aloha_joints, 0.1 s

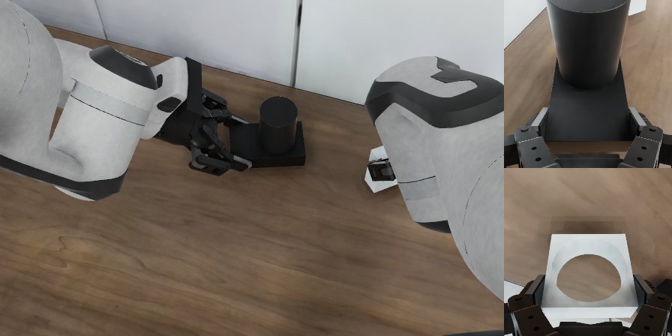R joints 11 20 1 -123 62 160 49, 629 -118 71, 37 39 -84, -67 74 5, 69. L joints 6 27 -8 -121 -80 137 91, 605 118 35, 28 -71 -64, -93 -37 0, 63. Camera 110 -61 833, 49 16 -86, 31 -95 0
[0.102, 0.464, -0.132, -2.114, -1.399, 2.394, 1.584, 0.74, 0.184, 0.352, 0.018, -2.146, 1.090, 2.794, 0.850, 0.82]

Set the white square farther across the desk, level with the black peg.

[0.103, 0.487, -0.123, -2.071, -1.369, 2.381, 1.553, 0.27, 0.079, 0.375, 0.119, -2.130, 1.395, 2.807, 0.473, 0.34]
